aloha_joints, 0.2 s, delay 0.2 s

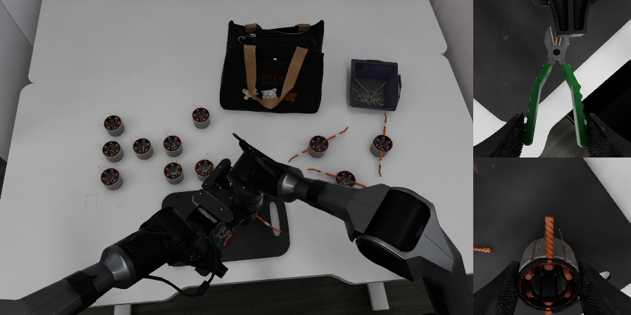R joints 47 127 -92 -3 60 2, 280 23 48, 0 1 -100, 76 -65 0, 46. L joints -50 78 -45 5 50 -9, 179 123 128, 11 -10 -99, -68 -73 0, 48. Camera -3 56 897, 44 -2 -90, -7 -100 -1
[-0.869, 1.370, -0.783, 0.087, 0.867, -0.154, 0.48, 0.814, 2.211, -1.609, -0.049, 1.040, 0.027, 0.45]

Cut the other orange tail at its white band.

[-0.869, 1.370, -0.784, 0.087, 0.867, -0.154, 0.46, 0.809, 2.209, -1.606, -0.023, 1.040, 1.009, 0.00]
